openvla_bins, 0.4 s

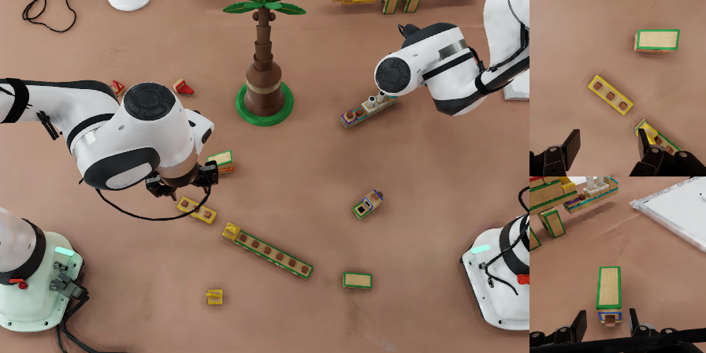R 397 -278 1171, 44 -24 86, 80 55 -25, 50. L -158 33 952, 3 40 92, 97 -21 7, 65. Camera 1048, -2 -40 -92

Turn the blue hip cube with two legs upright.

132 126 137 128 128 128 141 128 128 128 128 128 128 184
